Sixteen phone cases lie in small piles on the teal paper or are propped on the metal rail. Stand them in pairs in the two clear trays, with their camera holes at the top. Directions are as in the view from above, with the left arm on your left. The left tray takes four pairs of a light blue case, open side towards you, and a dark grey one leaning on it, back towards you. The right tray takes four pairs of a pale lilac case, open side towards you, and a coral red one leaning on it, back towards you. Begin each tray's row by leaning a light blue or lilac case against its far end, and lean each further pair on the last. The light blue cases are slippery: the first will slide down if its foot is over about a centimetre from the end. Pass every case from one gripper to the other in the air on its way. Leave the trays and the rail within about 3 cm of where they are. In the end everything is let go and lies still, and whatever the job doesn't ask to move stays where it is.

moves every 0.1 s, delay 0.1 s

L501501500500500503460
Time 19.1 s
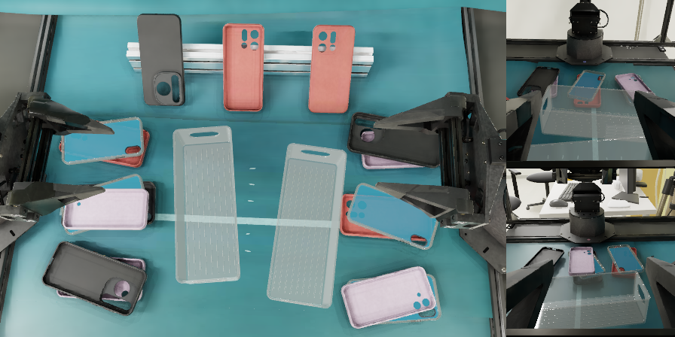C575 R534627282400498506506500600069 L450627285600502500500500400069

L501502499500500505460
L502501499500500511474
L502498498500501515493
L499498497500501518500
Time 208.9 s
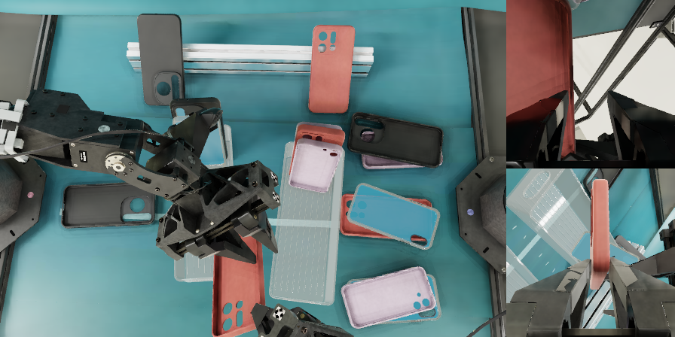C575 R505638243435565538444424534012 L501637263559572462581450531028

R501502499 L478495513502502504500
R503503503498502500490 L474504516505506504500
R504503506495503500490 L473514516508510505500
R509501513490506502490 L474527513510515506500
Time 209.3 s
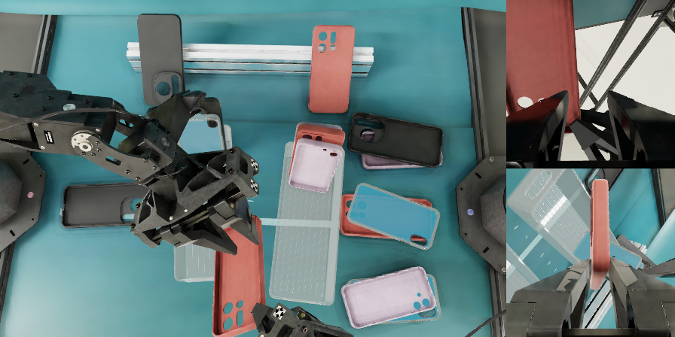C575 R505640243435566538444425535012 L494631266557572461582448524028

R512497519485508504490 L475533510511518506500
R514496523482510505490 L475537509511519507500
R515496524480510505490 L474538509512519507500
R516497525480510505490 L473538509512519507500
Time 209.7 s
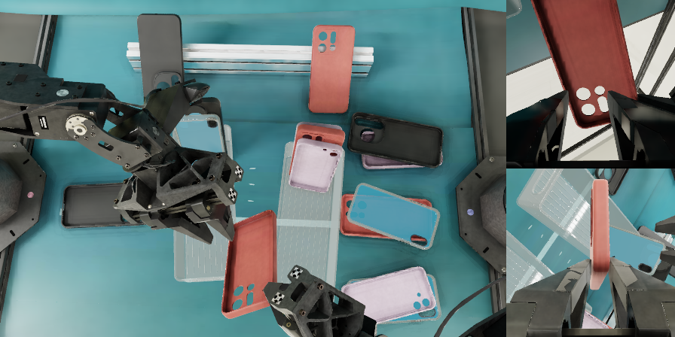C575 R508640249436570533452430553012 L487636267547578459585448498028

R516499525480511505490 L473536508512519507500
R517499524480511504490 L473537509512519507500
R516500524480510504490 L473537510512519507500
R516500524480510504490 L473537511512519507500
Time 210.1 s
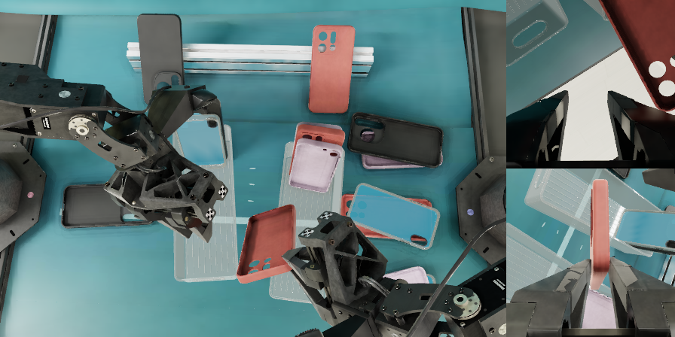C575 R513640256436573525465443575012 L480643268536584460582451471028

R515500523480511505490 L473537510512519508500
R516501523480511504490 L472536510512519508500
R515502522480511504490 L471535509512520507500
R515502523480511504490 L471536509512520507500
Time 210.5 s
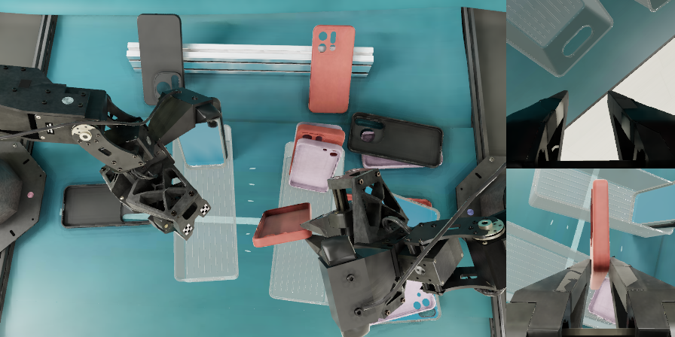C575 R518639264435574517479462590012 L472650270525590465573459446028

R515502523480511504490 L470536508512520507500
R514502522480510505490 L470535507512521507500
R514503522480510504490 L469535505512521508500
R514503522480510504490 L469534506513521507500
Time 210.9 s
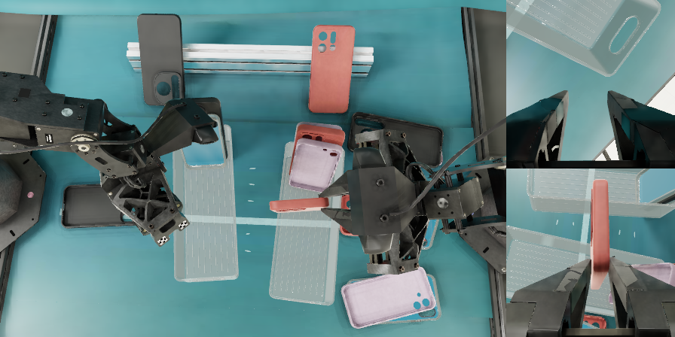C575 R523638271432573508495484599012 L465658272516595473558469425028

R513503522480511504490 L469534507513521507500
R512504521481510504490 L469534507513521507500
R511506519482509504490 L469533507513521507500
R507513516486507503490 L469534508513521507500
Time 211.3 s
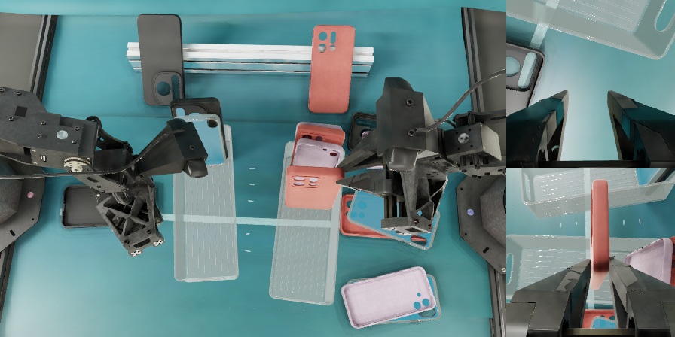C575 R527638279429571501508507599012 L457665273509598484537481409028

R504520511490504502490 L469534508513521507500
R502527508495501500490 L470531509513520507500
R500529506 L472530508512518507500
R499524504 L477525507509513506500
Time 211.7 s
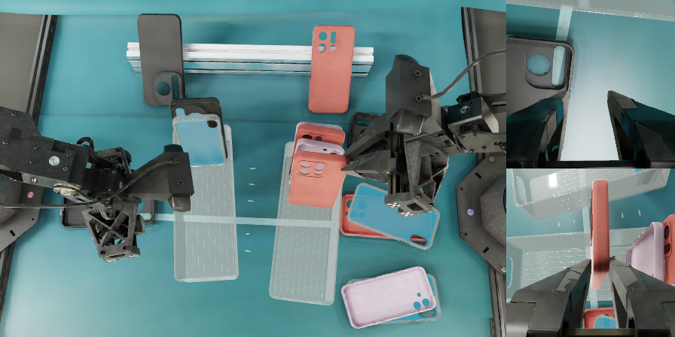C575 R529643284427569498512516598012 L449672274505600496515495401028

R499521503 L481520506506509506500
R499519503 L484517505505506506500
R499518503 L485517505504505506500
R498516503 L486516504504504506500
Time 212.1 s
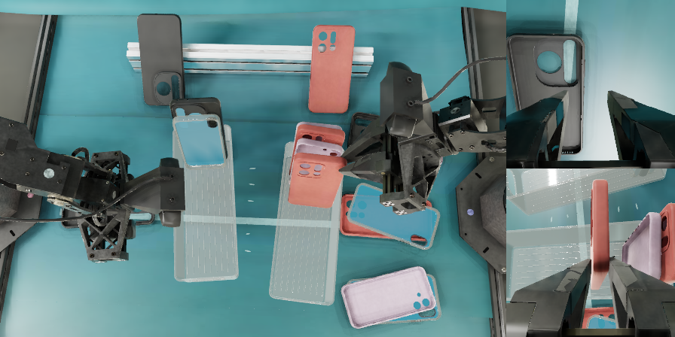C575 R529649285427569497512517598012 L446675275504600501506500400028

R498514502 L486515504503503506500
R499511501 L486515504503503506500
R499511500 L487514504503502505500
R499512501 L488513504503502505500
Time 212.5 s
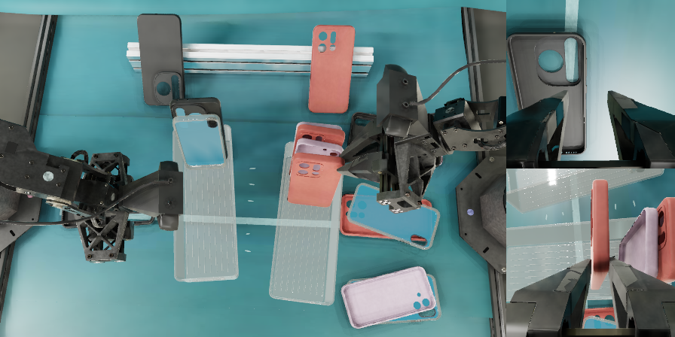C575 R529652286427568497512517598012 L445676275504600502503501400028

R499513501 L488513504503502506500
R499510501 L488513504502502506500
R499507500 L488513504502501506500
R499505500 L488513504502501506500
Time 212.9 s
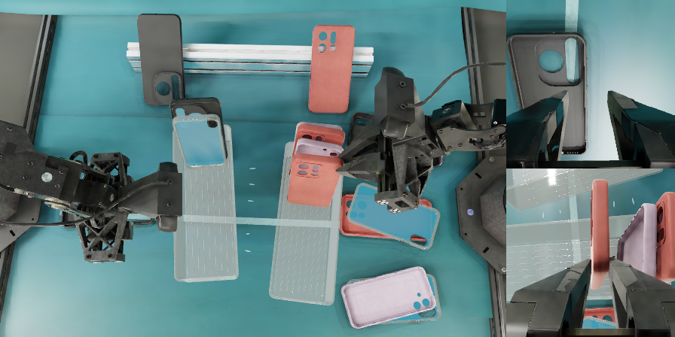C575 R529655287427568497512517598012 L445676275504600502502502400028

R499505500 L489513504502501505500
R499505499 L489513504502501505500
R499505499 L489513504502501506500
R499505499 L488513504503501506500
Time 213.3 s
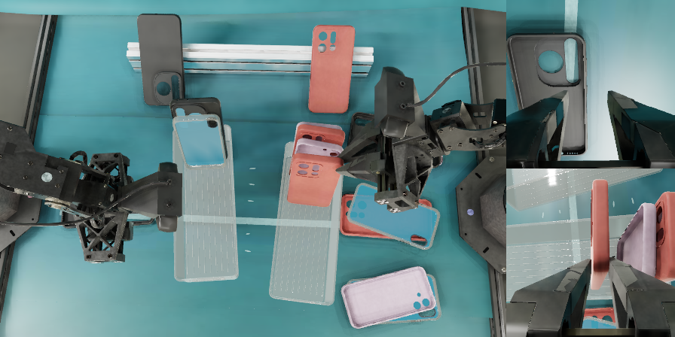C575 R529655287427568497512517598012 L445676275504600502502502400028

R499505499 L488513504502501506500
R499505499 L489513504502501506500
R499505499 L489513504502501506500
R499505499 L489513504502501506500
R499504499 L489513505503501506500
R499504499 L489513504503501506500
R499505499 L488513504502501506500
R499504499 L489513504502501505500
R499505499 L489513504502501505500
R499504499 L489513504502501506500
R499504499 L488513504502501506500
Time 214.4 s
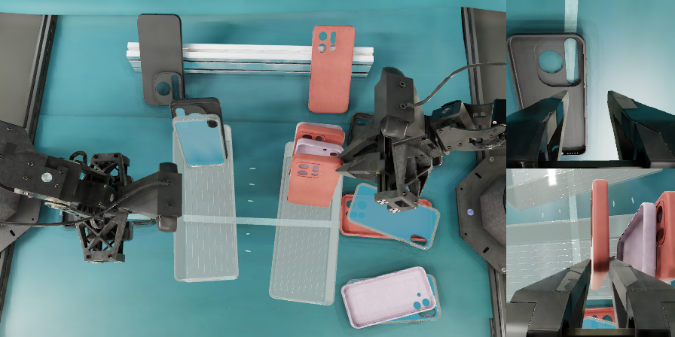C575 R529655287427569497512517598011 L445676275504600502502502400028

R499504499 L488513504502501506500
R499504499 L488513504502501506500
R499504499 L488513504502501506500
R499504499 L488513504502501506500
R499502499 L488513504503501506500
L488513505503501506500
L489512504502501505500
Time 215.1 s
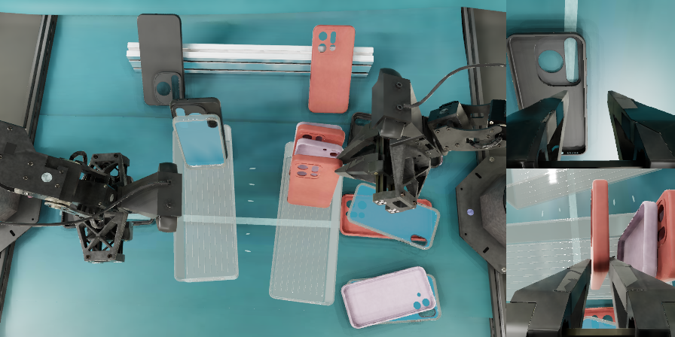C575 R529656287428569497512517598011 L445676275504600502502502400028

L489513504502501506500
L488513504502501506500
R501501503501501501490 L489513505502501506500
R502501506501501502490 L489513504502501506500
R503500508502501503490 L489513504503501506500
R502499506501501503490 L489513504503501506500
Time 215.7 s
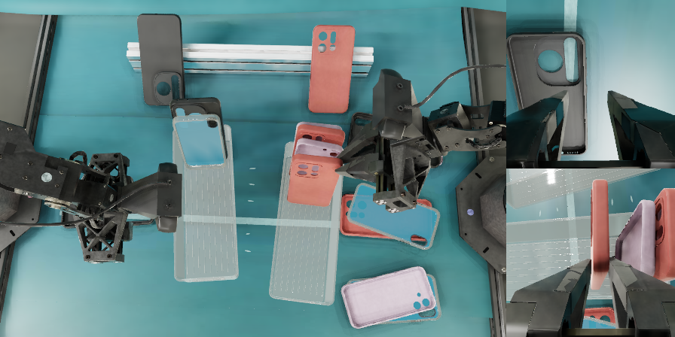C575 R529656288427568498512516598011 L445676275504600502502502400028

R501499506 L489513504502501506500
R501500506 L489513503502501506500
R501501507 L489513504502500506500
R501503504 L489513504502500505500
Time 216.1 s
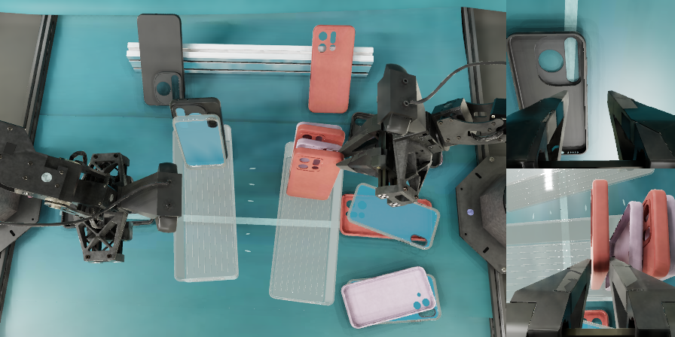C575 R529657290425567499512515598011 L445676275504600502502502400028

R501505501 L489513504502501506500
R501506500 L489513504502501505500
R500505500 L489513504502500506500
R500504501 L489513504503500506500
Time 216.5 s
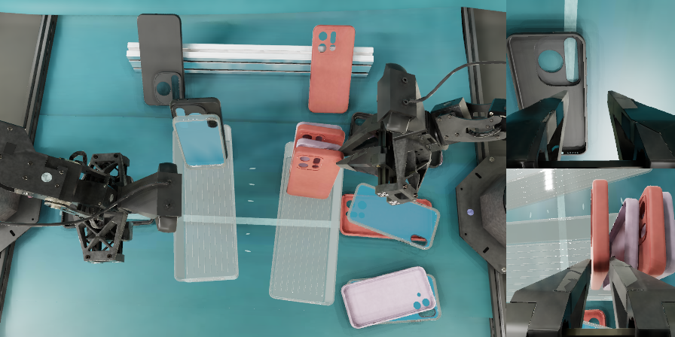C575 R530658290425567499512516598011 L445676275504600502502502400028

R500505501 L489513505503501506500
R500505501 L489513504502501506500
R501505500 L489513504502501506500
R500505501 L489513504502501506500
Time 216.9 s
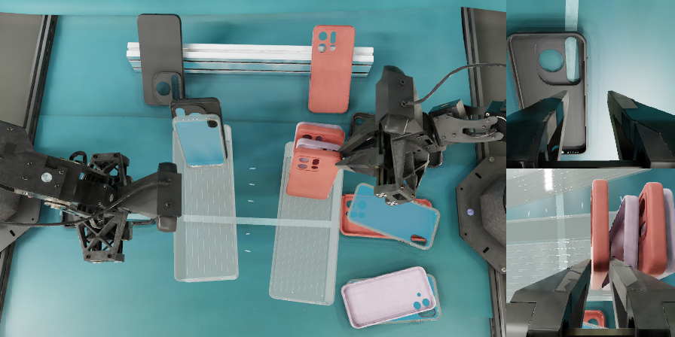C575 R530660291425567499512516598011 L445676275504600502502502400028

R501505500 L489513504502501506500
R500505500 L489513504502501505500
R500504500 L490513504502501505500
R500504500 L489513504502501506500
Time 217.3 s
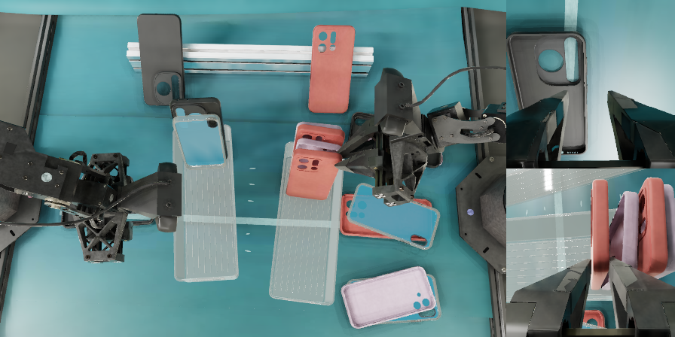C575 R530661291425566499512516598011 L445676275504600502502502400028

R501505500 L489513504502501506500
R500500500 L488513504502501506500
R500500500 L489513504503501506500
R500500500 L489513504503501506500
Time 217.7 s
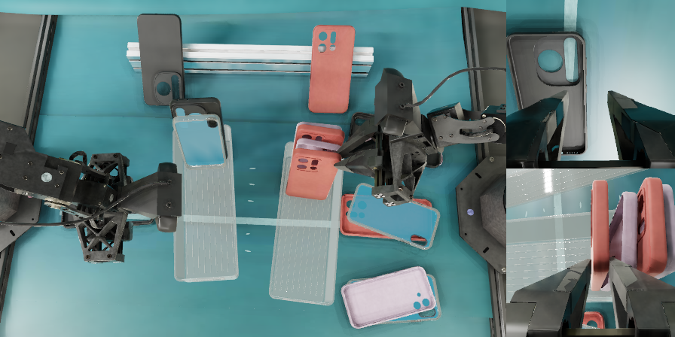C575 R529661291425566499513516598011 L445676275504600502502502400028

L489513505502501506500
L489513504502501506500
L489513504502501505500
L488515504502501506500
L486518504502501506500
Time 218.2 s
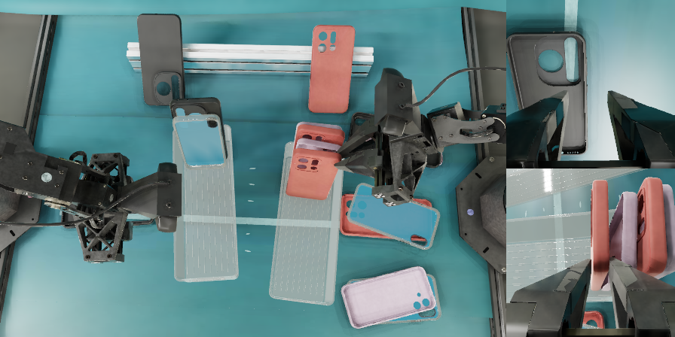C575 R529661291425566499513516598011 L445676275504600502502502400028

L485520505503501506500
L485521504503501507500
L484522505503501507500
L483524504502501508500
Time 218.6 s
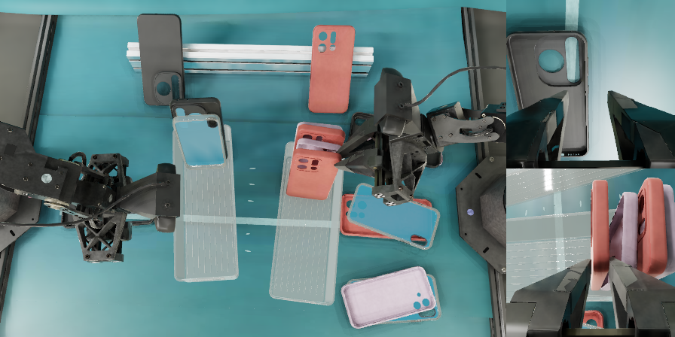C575 R529661291425566499512516598011 L444677275504600502502502400028

L484524504502500508500
L483524505503500508500
L482524505503501508500
L483523505503501508500
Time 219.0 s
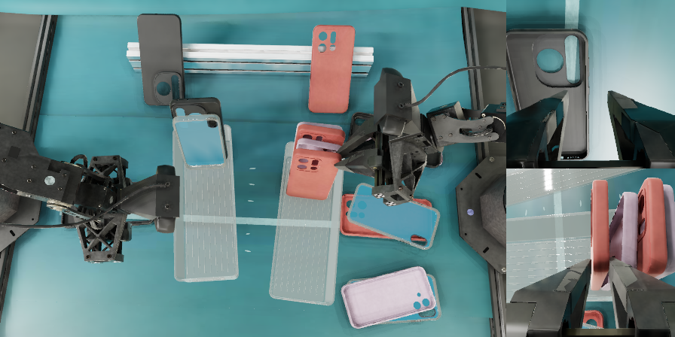C575 R529661291425567499512516598011 L443680276503600502502502400028

L482524505503501508500
L482524505503501507500
L482523505503501508500
L482523505502501508500
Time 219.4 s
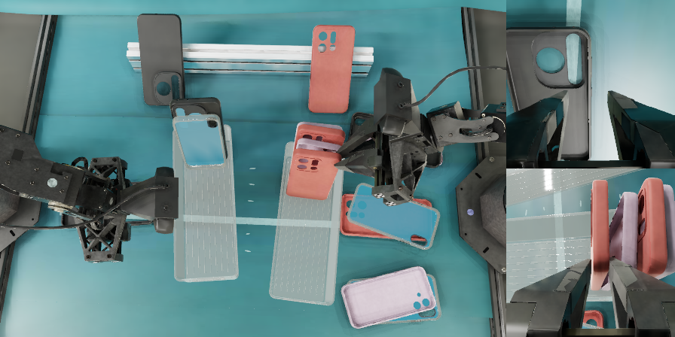C575 R529661291425567499512516598011 L442683276502600503502503400028

L482523505502501508500
L482523504502501508500
L481523504503501508500
L481523505503501508500
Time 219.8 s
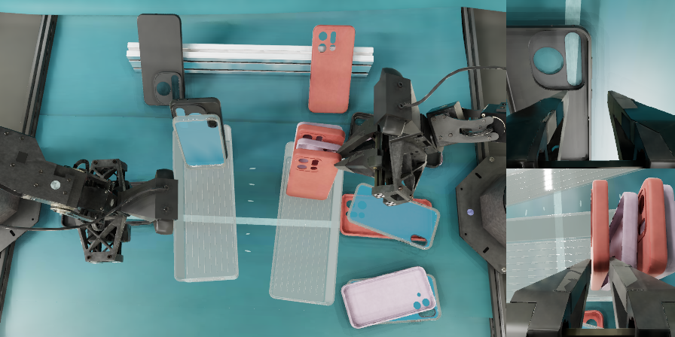C575 R529661291425567499512516598011 L441685276501600503503503400028

L481523505503501508500
L480523505503501508500
L480523505503501508500
L480523505502501508500
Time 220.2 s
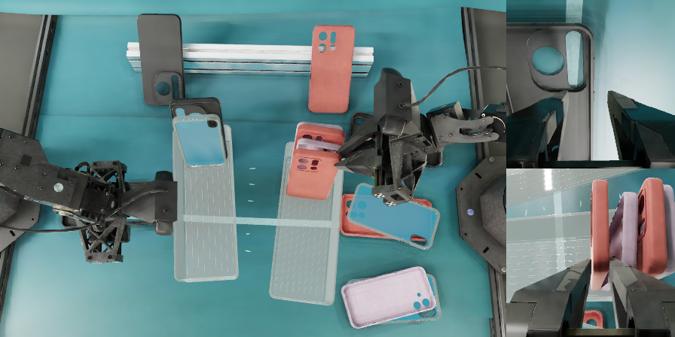C575 R529661291425567499512516598011 L440688276500600503503503400028

L482520505502501508500
L483520505502501507500
L483522505502501507500
L483522505503501507500
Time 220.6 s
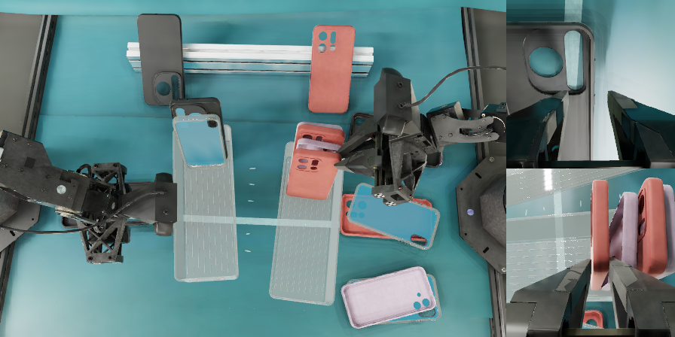C575 R529661291425567499512516598011 L439691276500600503503503400028

L483522505503501507500
L483522504502501507500
L482522505502501508500
L482521505502501508500
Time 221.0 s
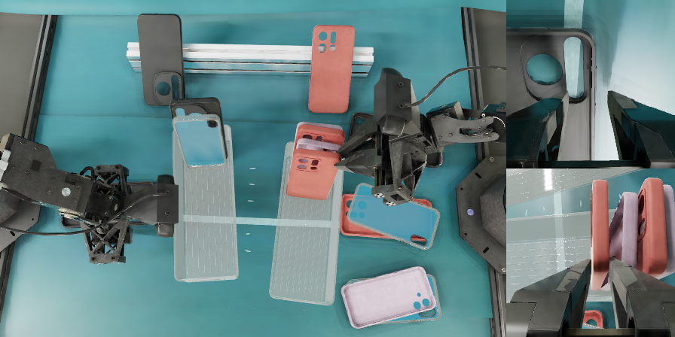C575 R529661291425567499512516598011 L439693276500600503503503400028

L482520505502501508500
L482518505502501507500
L482519505502501507500
L482518505502502507500
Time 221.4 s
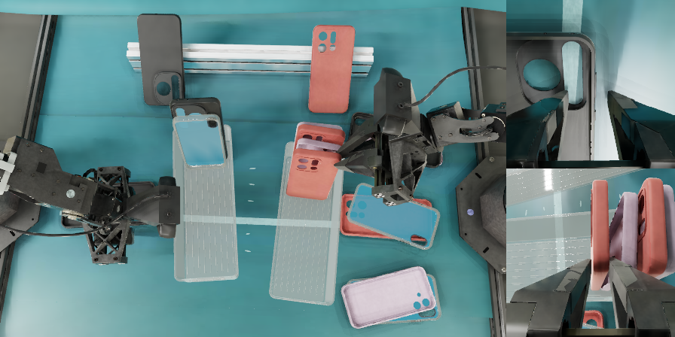C575 R529661291425567499512516598011 L439695276500600503503503400028

L500500500500500500500
hold
L497502501
L492507503501501503500
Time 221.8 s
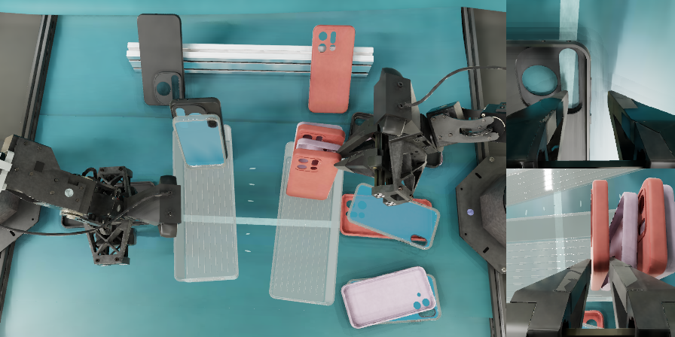C575 R529661291425567499512516598011 L441694275503600502504502400029

L490509503502501504500
L491508503502501504500
L490509503502501505500
L487509505502501506500
L483510505502501507500
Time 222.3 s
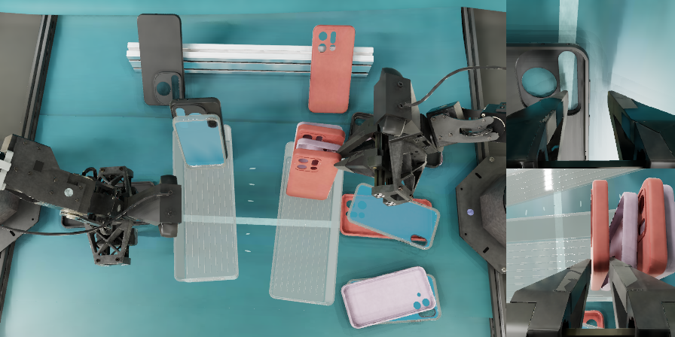C575 R529661291425567499512516598011 L442693275504600502504502400029

L481511506503502508500
L479512506503502508500
L478512506503502508500
L478512506503502508500
